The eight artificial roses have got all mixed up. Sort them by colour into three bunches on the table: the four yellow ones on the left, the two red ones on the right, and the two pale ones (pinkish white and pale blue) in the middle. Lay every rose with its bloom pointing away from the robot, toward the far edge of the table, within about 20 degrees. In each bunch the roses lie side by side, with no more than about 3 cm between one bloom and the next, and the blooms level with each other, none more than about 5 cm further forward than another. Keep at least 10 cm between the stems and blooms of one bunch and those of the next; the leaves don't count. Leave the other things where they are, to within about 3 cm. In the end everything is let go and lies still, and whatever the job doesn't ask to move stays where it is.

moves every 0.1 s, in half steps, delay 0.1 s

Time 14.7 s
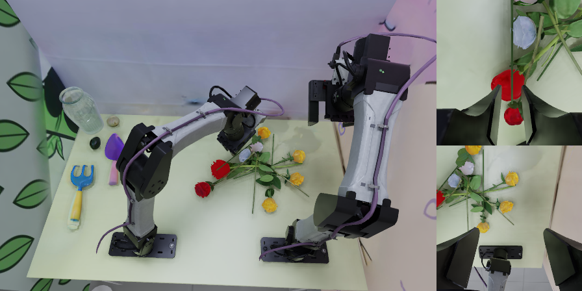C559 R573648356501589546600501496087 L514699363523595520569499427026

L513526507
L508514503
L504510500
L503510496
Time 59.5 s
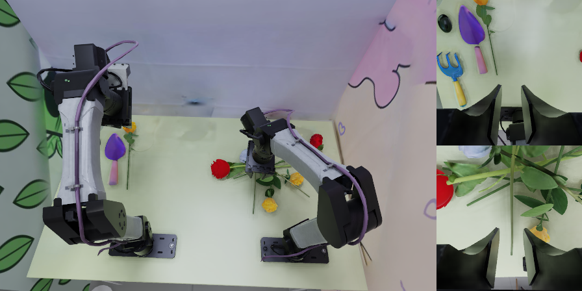C559 R532704343501598519599502485032 L436656360502588547600500498026

R505502488
R505502488
R505502488
R505502488
R505502488
R505502488
R504502491
R503502492
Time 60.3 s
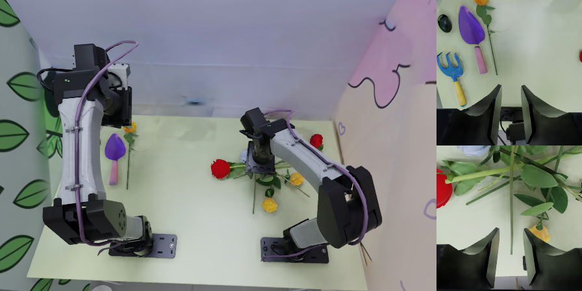C559 R533704342501598518599501485032 L436656360502588547600500498026

R502502495
hold
hold
hold
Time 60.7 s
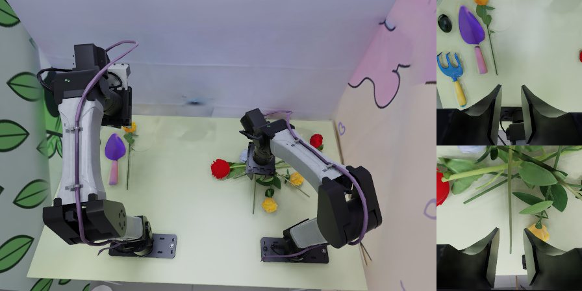C559 R533704341502599517599501485032 L436656360502588547600500498026

hold
R498516501500498500490
R496534502500496500490
R494554505500496500493
R490564516505496502500
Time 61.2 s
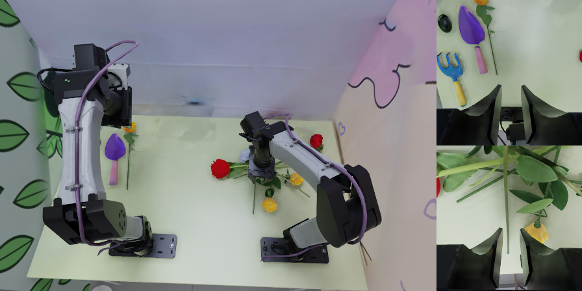C559 R534707339504599513599498485022 L436656360502588547600500498026

R486556525512496505500
R485544532514498506500
R484528535515498508500
R484520535514498506500
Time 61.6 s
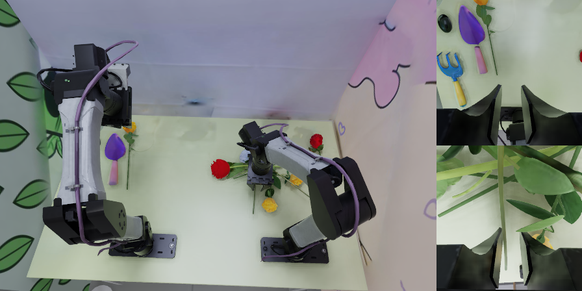C559 R534717337504599511599497486022 L436656360502588547600500498026

R486510530513498507500
R488504526512498505500
R491500522509498504500
R492500520509498504500
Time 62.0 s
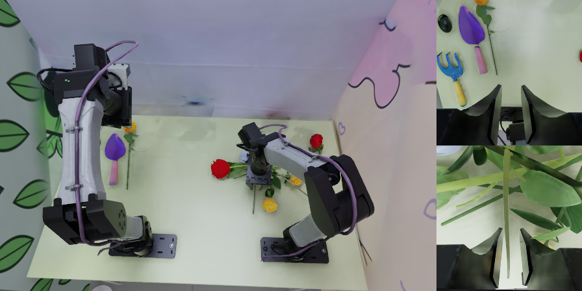C559 R533718339503599513599498486022 L436656360502588547600500498026

R492500520508498503500
R492500520508498503500
R492500520508498503500
R492500520508498503500
R492500520508498503500
R493500517506498504500
R496498513505498502500
R497498508
